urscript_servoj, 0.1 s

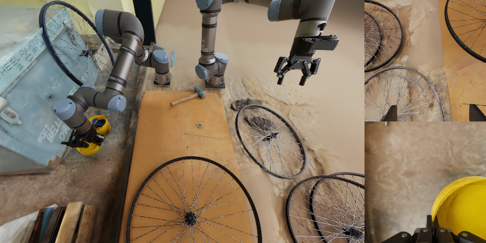R joints -100 -128 -76 -67 90 -11, 685 -483 91, 0 0 -100, 1 -100 0, 3. L joints -50 -82 -93 -72 73 37, 534 405 447, 47 2 -88, 1 -100 -1, 88. Camera 1025 -19 831, -58 -1 -81, -6 100 3
servoj([-1.7523, -2.2366, -1.3189, -1.1616, 1.5773, -0.1906]) # right
rq_move(246) # right
servoj([-0.8642, -1.4297, -1.6312, -1.2554, 1.2710, 0.6383]) # left
rq_move(0) # left

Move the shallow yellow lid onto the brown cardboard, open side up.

servoj([-1.7518, -2.2363, -1.3197, -1.1585, 1.5770, -0.1906]) # right
rq_move(255) # right
